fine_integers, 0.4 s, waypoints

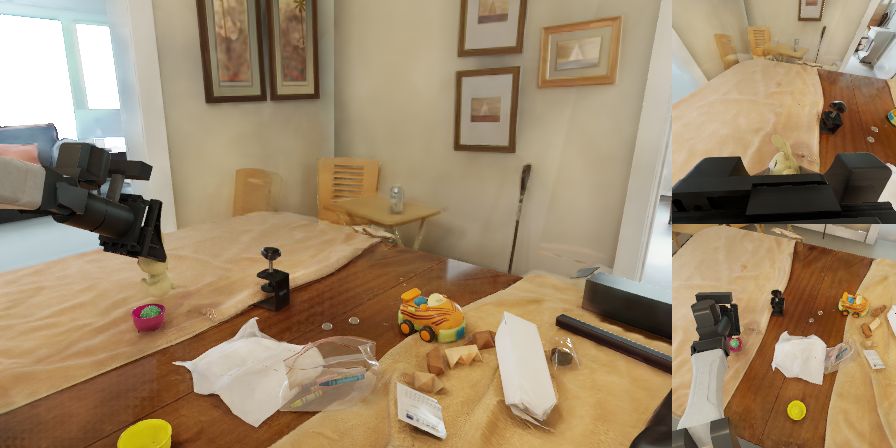R 453 351 142, 78 40 -49, 46 -89 1, 40. Camera 202 -449 424, 63 72 -28, 75 -66 0
45257,35147,14200,-24510,-6021,-14417,3967

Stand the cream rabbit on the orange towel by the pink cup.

37403,44402,12270,-21519,-9839,-13137,2764
